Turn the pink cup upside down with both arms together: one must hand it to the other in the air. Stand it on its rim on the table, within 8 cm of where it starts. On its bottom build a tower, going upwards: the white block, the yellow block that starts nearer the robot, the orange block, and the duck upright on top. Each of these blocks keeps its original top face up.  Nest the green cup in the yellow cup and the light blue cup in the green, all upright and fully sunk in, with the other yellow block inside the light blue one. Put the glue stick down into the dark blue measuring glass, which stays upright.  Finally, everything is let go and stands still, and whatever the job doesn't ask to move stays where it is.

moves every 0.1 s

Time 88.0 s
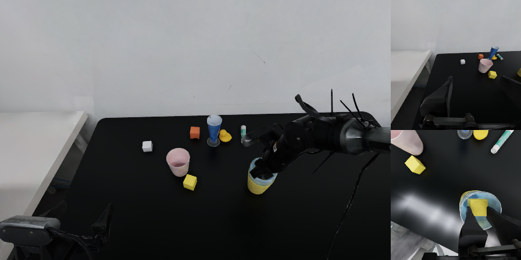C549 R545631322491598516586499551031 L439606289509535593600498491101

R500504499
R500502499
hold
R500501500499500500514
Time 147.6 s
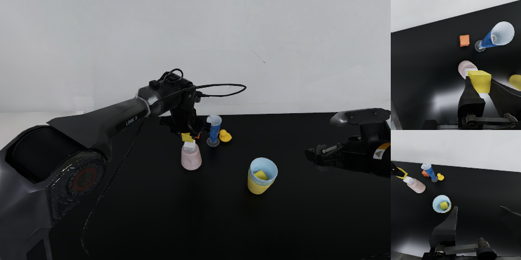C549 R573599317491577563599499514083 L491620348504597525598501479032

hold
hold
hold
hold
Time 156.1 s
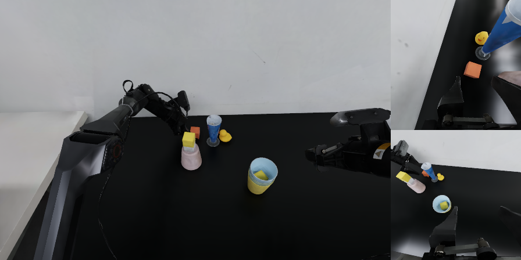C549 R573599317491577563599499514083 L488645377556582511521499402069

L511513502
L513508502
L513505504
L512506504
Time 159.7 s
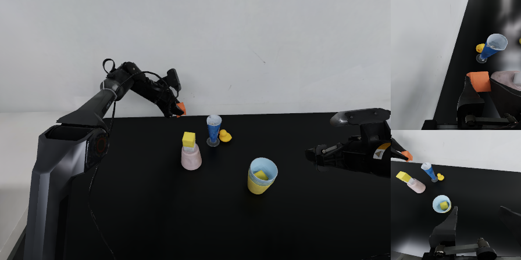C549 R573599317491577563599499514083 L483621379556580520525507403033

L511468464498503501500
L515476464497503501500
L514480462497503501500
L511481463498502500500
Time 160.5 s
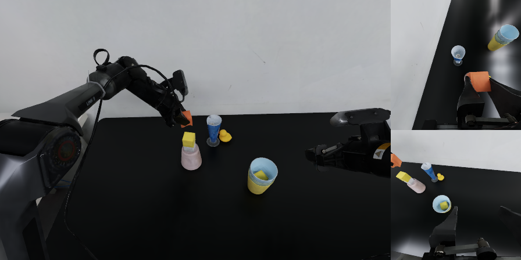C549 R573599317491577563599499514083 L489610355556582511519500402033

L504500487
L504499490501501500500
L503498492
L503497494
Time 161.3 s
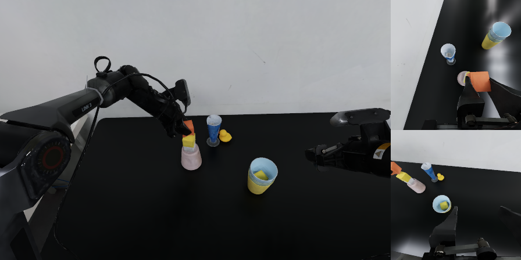C549 R573599317491577563599499514083 L491612348555583508517498401032

L502496500
L501495502
L501495503
L501495503
L501495503
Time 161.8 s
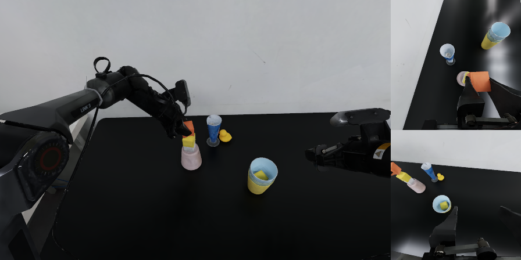C549 R573599317491577563599499514083 L491612347556583508517499401032

L501496503
L501497502
L501499502
L500499501
hold
L500503500
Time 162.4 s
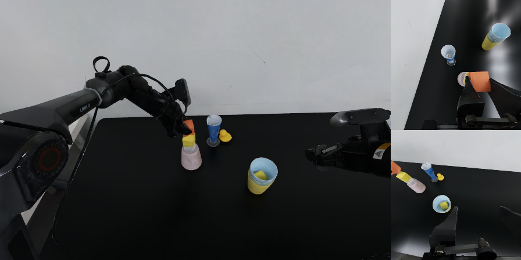C549 R573599317491577563599499514083 L491612348556582509517500401032

L500507500
L500510499
L500509498
L500510498
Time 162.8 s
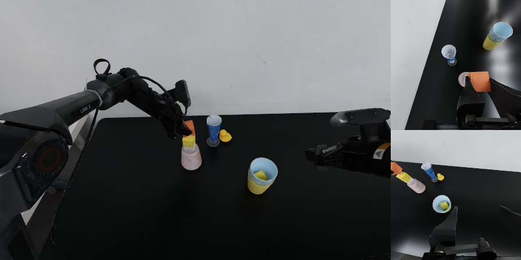C549 R573599317491577563599499514083 L491613348556582511517501401032

L500511498
L499513498
L499513498
L499512498
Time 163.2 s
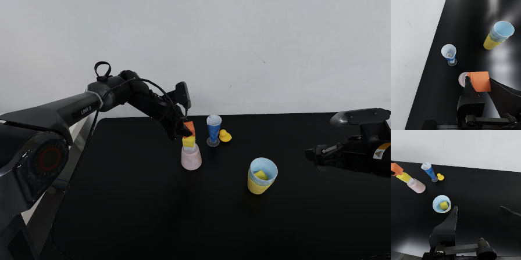C549 R573599317491577563599499514083 L491614348557582511517502401032

L499510498
L499509498
L499509498
L499509498
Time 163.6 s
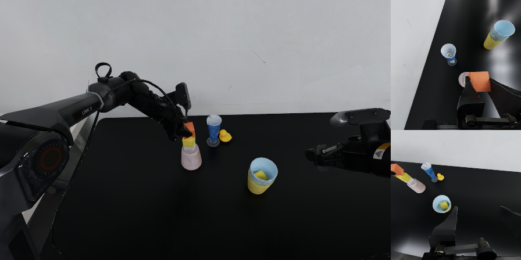C549 R573599317491577563599499514083 L491615348557582511517501401032

L499507498
L500504499
hold
L500501500500500499524
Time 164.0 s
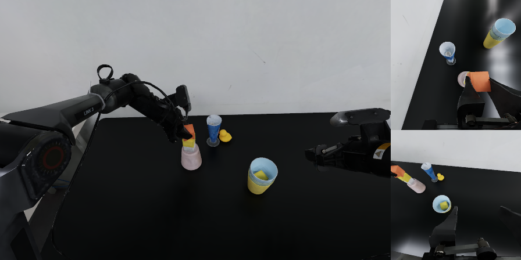C549 R573599317491577563599499514083 L491616348556582510517500401037

L500500500500500499524
L500500500500500500514
hold
hold
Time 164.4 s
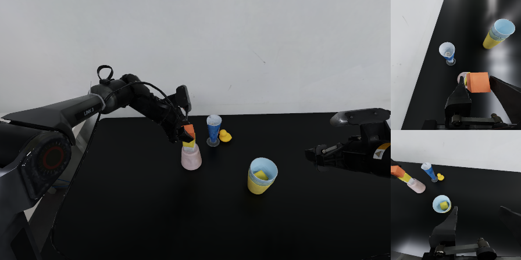C549 R573599317491577563599499514083 L491616347557582510517500401055

hold
R493502511497495498500 L491490499
R486504523495489497500 L484480498
R480507530493484496500 L475473492499493502500
R477511530492482496500 L469468487498486504500
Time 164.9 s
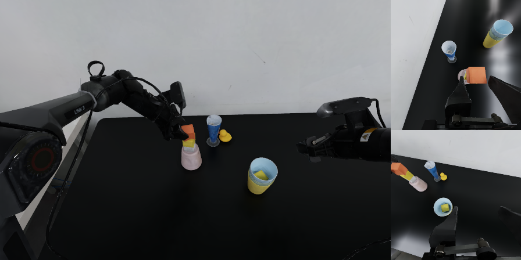C549 R569600325487580559597497526083 L487612347555582512521500402055

R483510520493487498500 L476476488498487504500
R482512521493486498494 L476484486498485505500
R479514525493484499494 L474488484497482505500
R484512519495488499500 L480491488498486504500
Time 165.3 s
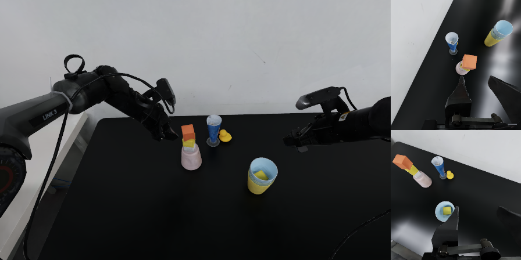C549 R564602333481583552592497539079 L480607342549585517535498406055

R483514520496487500500 L479490490500484503500
R481516523495485500500 L477491488500481504500
R484514519496487500500 L480492491500484503500
R483516520497486501500 L479492490501483503500
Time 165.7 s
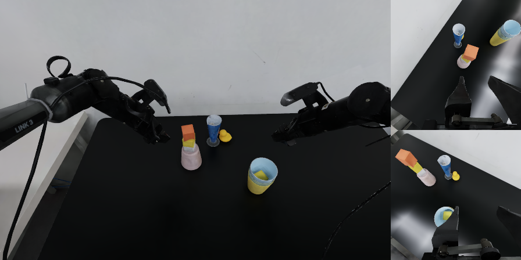C549 R558607341473585545584498554078 L473604338542588524553499415055

R481519522497485501500 L477491487502481502500
R483517518497487501500 L480492489502484502500
R482519519498486502500 L479492489503483501500
R479521522498485503500 L477492487504481501500
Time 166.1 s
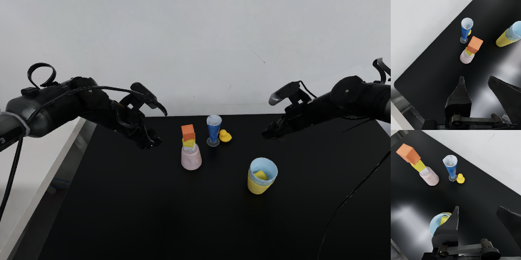C549 R552612349465585539575500566078 L467603333535588532567501426055

R483518518499487502500 L480493489503484501500
R482520518499486503500 L479493489504483500500
R480523520500485504500 L478493486505482500500
R482520516500487504500 L481494488505484500500
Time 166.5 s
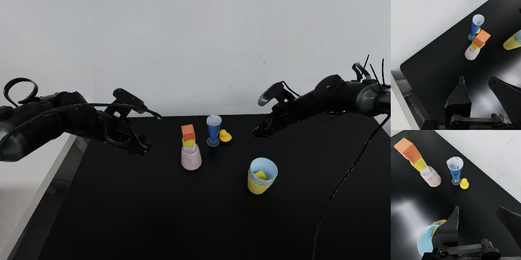C549 R547619357458584535565501576078 L461602328527587541580503440055

R481523516500486504500 L480494488506484499500
R480525518501485505500 L479493486507482498500
R482522515501487505500 L482494488506485498500
R481525514502487505500 L482494488506485497500
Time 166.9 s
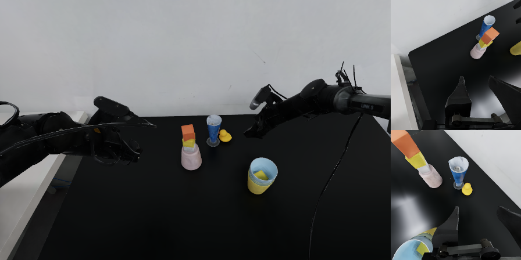C549 R541627363450581530553502585078 L456601323521585549589504455055

R480525514503487505500 L482495487507485497500
R481524514503488505500 L482495487507485497500
R482522510502490505500 L485496490507487497500
R484518506501492504500 L488496493507490497500
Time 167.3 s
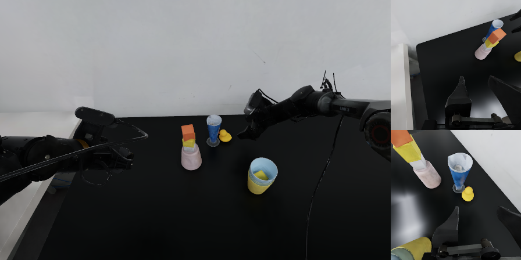C549 R537635369444578528544500590078 L451601318516581556595503469055

R485514503501494504500 L491496494506492498500
R486511501501495503500 L492496496505494498500
R488509501500495503500 L493496497504495499500
R488508500500496503500 L495496498504496499500
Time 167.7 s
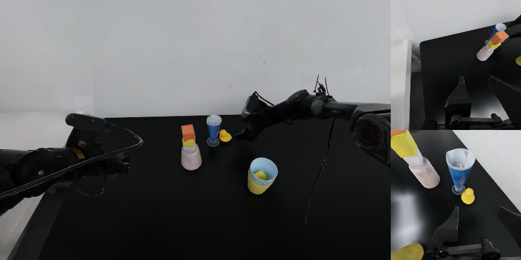C549 R535639371441576527541499591078 L449601316514579560597501476055

R489508499500496503500 L495496498504496499500
R488508499500496503500 L495496498504496499500
R488508499500496502500 L495496498504496499500
R489506498499496502500 L496496499504497499500
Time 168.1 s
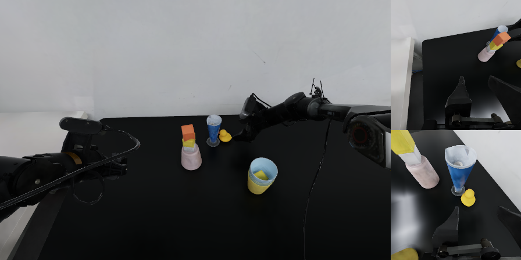C549 R533641372440575527539498592078 L448601315512578562598500480055

R491503497499497502500 L497496500503499500500
R493501496499498502500 L498496501
R493501495499498502500 L499496502
R494501495498498501500 L499496502
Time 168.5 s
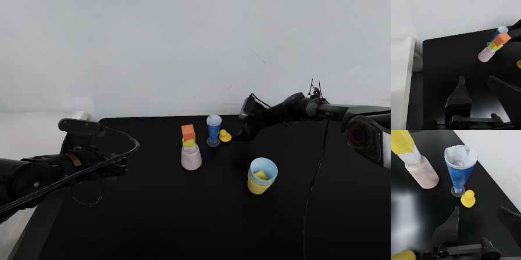C549 R533641372439575527538498592078 L447601315512577562598500480055

R494502495498498501500 L499496502
R495502495 L499496501
R497501496 L499497501
R498500498
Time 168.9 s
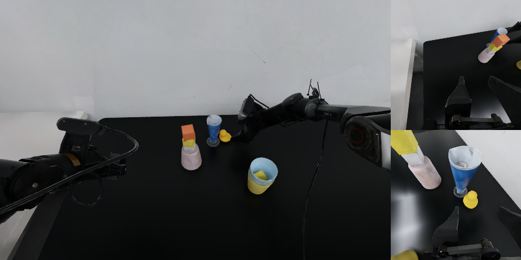C549 R531641371438575525536499593078 L447600315512576564598500480055

hold
hold
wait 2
R492509503
R486516505
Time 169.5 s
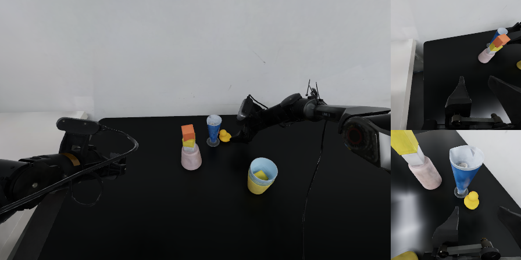C549 R530643371438575524536500593078 L447600315512576564598501480055

R483519507500501501500
R489513507
R492509509501503500500
R494507510502503500500
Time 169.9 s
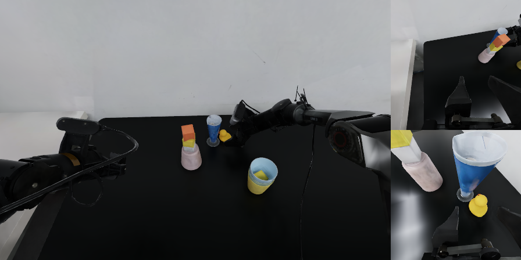C549 R525648371437574522535502594078 L447600315512576564598501480055

R495507511502503499500
R495508509
R495507508
R496506508
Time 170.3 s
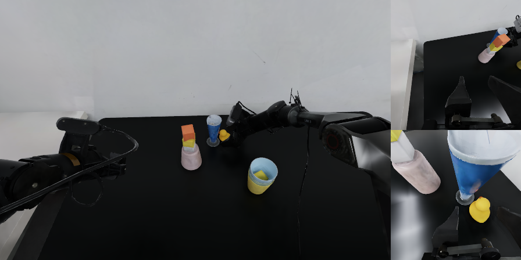C549 R523651372437574523536502593078 L447600315512576564598501480055

R497506508
R497506508
R499504507
R500502506
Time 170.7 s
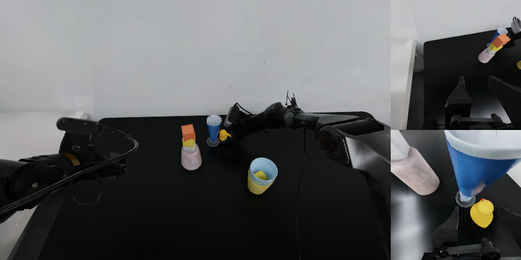C549 R521653373437574523536502593078 L447600315512576564598501480055

R502500506
R502499506
R502499506
R502499506
R502500504
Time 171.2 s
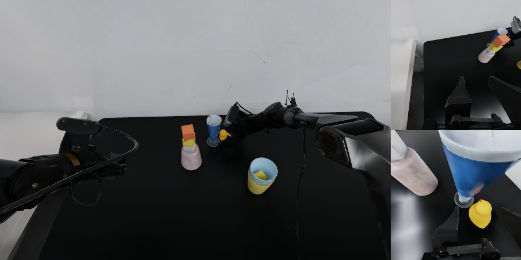C549 R521653374438574524537501593078 L447600315512576564598501480055

R501500502501501500460
R501501501501500500460
R500501500500500500470
R500501499500500500489
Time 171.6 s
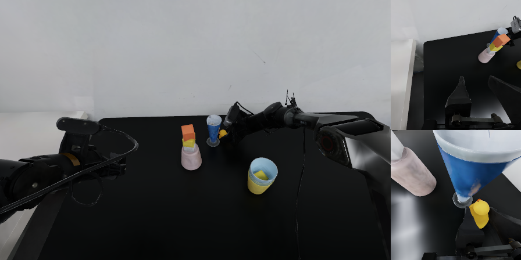C549 R521653375438574525538500593036 L447600315512576564598501480055

hold
hold
hold
hold
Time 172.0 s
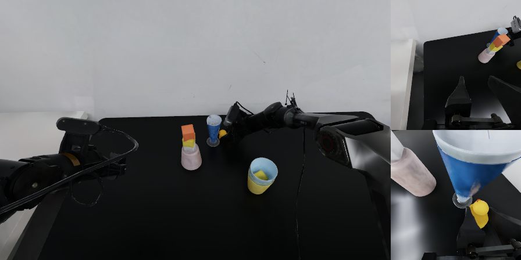C549 R521652375438574525538500593034 L447600315512576564598501480055

R500501499500499500492
R500501499500499500492
R500501499500500500494
R501501499499500500494
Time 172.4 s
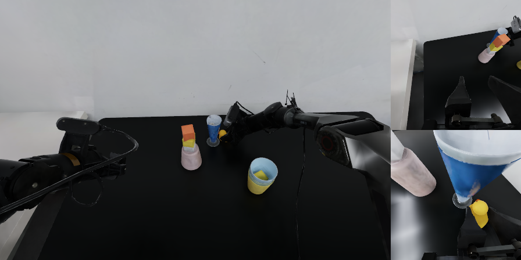C549 R521652375438574526538500593033 L447600315512576564598501480055

R501501499499500500494
R500501499499500500504
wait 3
R505487498500499500506
R510473496
R513455492
R517440492501499501506
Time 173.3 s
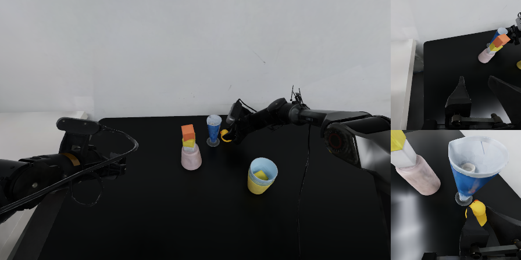C549 R523648373438575524537501593029 L447600315512576564598501480055

R517431489
R516430484502500501506
R511435474501499500500
R506439467500498500500
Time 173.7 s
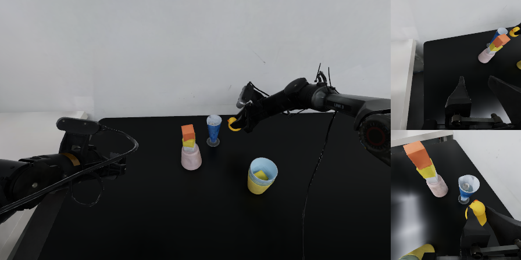C549 R528624367437574524536500593028 L447600315512576564598501480055

R498447458500496499500
R492453452500495499500
R482462457500495499500
R473468465500495500500
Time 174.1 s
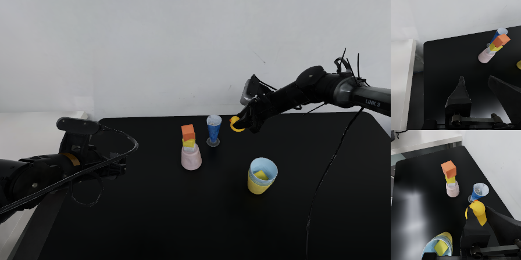C549 R525610353437575521532500595028 L447600315512576564598501480055

R471473472500495500500
R468476483500496500500
R463478492501496500500
R460477499502497501500
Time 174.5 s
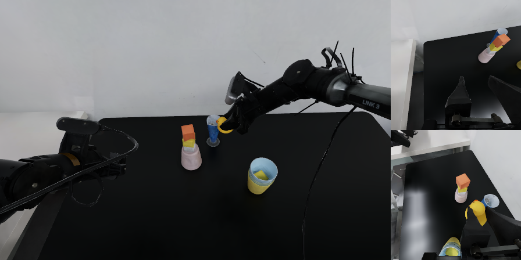C549 R514604348437575517527500596027 L447600315512576564598501480055

R458481503502497501500
R458486504
R462489505501498501500
R471491504
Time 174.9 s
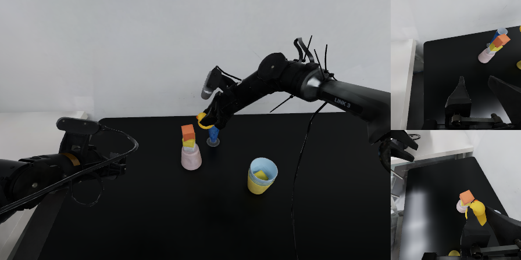C549 R500601349436575516524500597027 L447600315512576564598501480055

R477494502
R480497501501499501500
R481499501
R483498501
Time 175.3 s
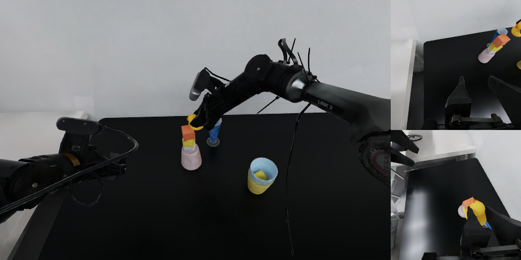C549 R495602348436575514523501597027 L447600315512576564598501480055

R486497501
R488495502
R489495503
R489494504502500502500
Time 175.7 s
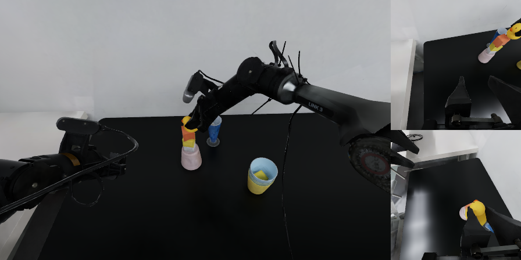C549 R491604348436576513522502598027 L447600315512576564598501480055

R489495504502500502500
R491494504503500502500
R494493503503500502500
R496492504503501502500
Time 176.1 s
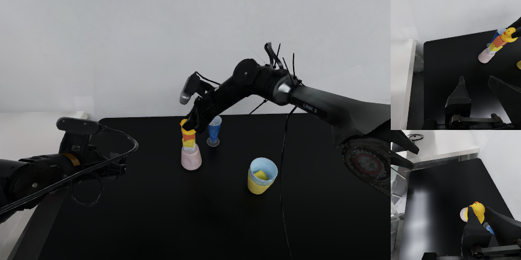C549 R489605348436576512521502598025 L447600315512576564598501480055

R496491504503501502506
R497491505503501502500
R497491504503501502506
R497492504
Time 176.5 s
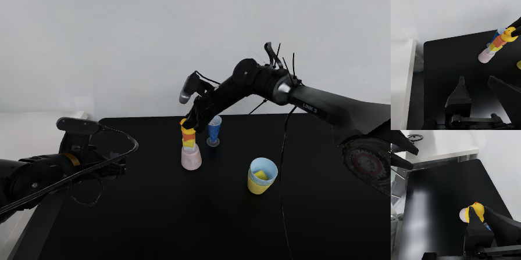C549 R489604348435575514521501598020 L447600315512576564598501480055

R498494503501501501506
R498495501
R499497500500500501506
hold
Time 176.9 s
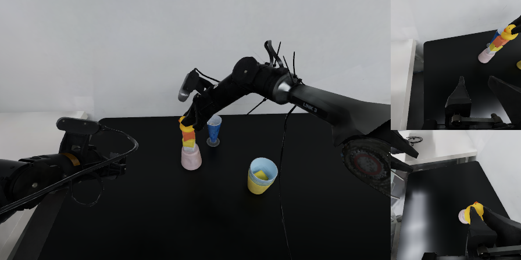C549 R488603349435574515522500598016 L447600315512576564598501480055

R501500499500500500506
hold
R500502501
R500504502
R500505502
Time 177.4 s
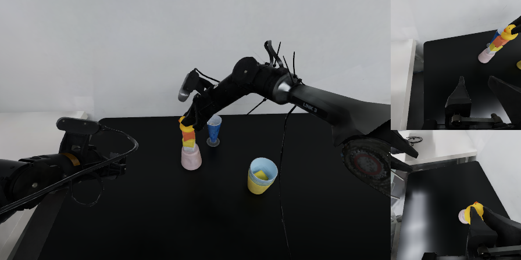C549 R488603349435574515522500598016 L447600315512576564598501480055

R500507502
R500507501
R501507501
R501507501
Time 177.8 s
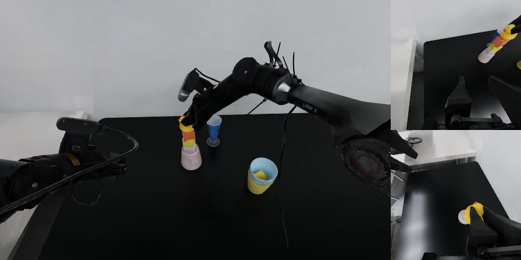C549 R488603349434574515522500597016 L447600315512576564598501480055

R501507500
R500507500
R500506500
R501505501
R501503501
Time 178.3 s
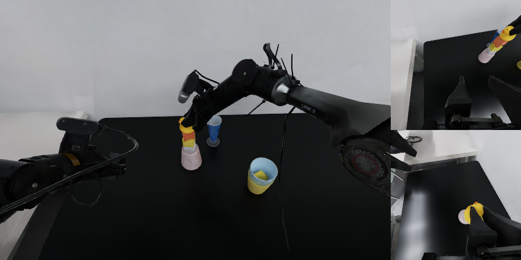C549 R488604349435574515522500598016 L447600315512576564598501480055

R500502500500500500537
R500501499500500500537
R500500500500500500523
R500499500500500500505
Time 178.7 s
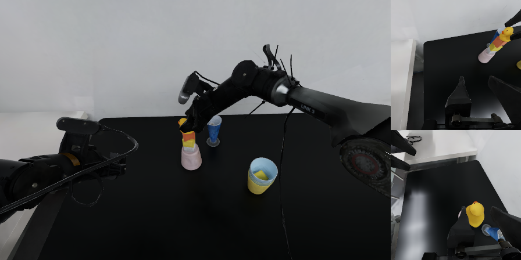C549 R488605349435574515522500598051 L447600315512576564598501480055

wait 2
R507491499
R514484497
R526472490
R536463484
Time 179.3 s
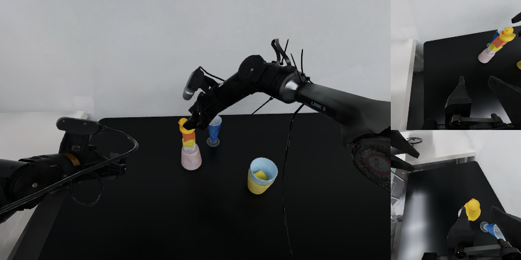C549 R492600348434574516523499597052 L447600315512576564598501480055

R536465476
R532472472
R526481471
R517489479
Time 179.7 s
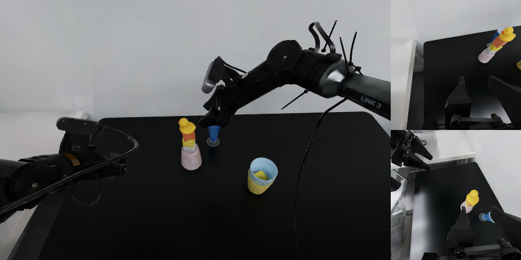C549 R501591341434574516523499597052 L447600315512576564598501480055

R514492482
R513493483499499499500
R513493483
R512493485
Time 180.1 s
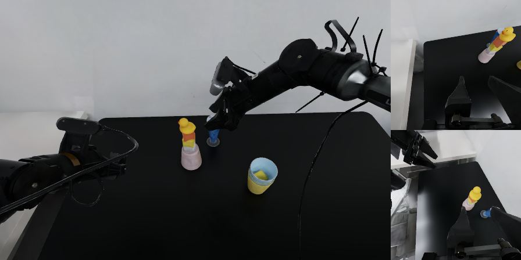C549 R505588336435574516523499597052 L447600315512576564598501480055

R510495487
R509496488
R508497489
R508497489
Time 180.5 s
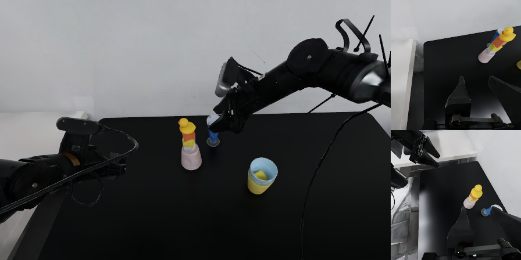C549 R508587333435574516523499597052 L447600315512576564598501480055

R508497490
R507497491
R505497493
R504498494
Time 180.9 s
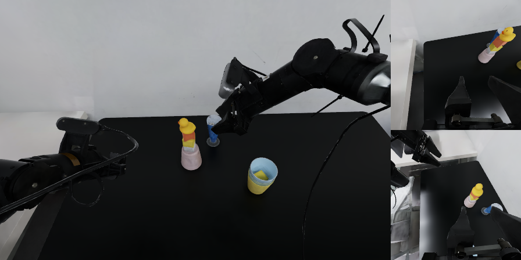C549 R509586332435574516523499597052 L447600315512576564598501480055

R503498495
R503499496
R502499496
R502499496
R502499497
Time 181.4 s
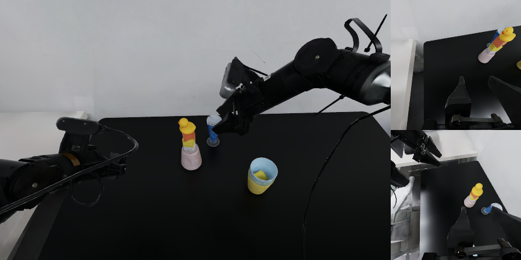C549 R509586332435574516523499597052 L447600315512576564598501480055

R501499498
hold
hold
hold
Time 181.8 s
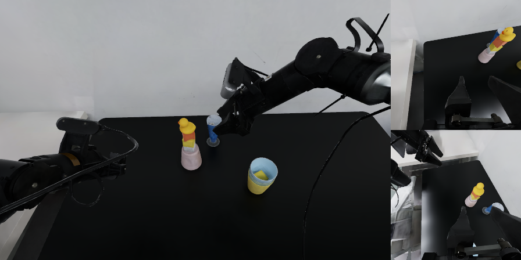C549 R510586331435574515522500598052 L447600315512576564598501480055

hold
hold
hold
hold
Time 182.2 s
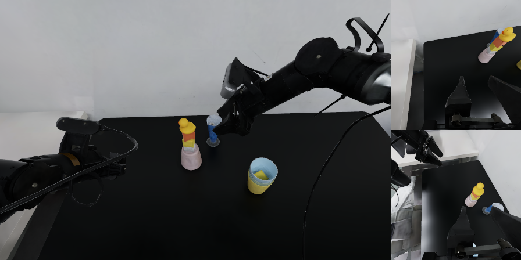C549 R510586331435574515522500598052 L447600315512576564598501480055

hold
hold
hold
hold
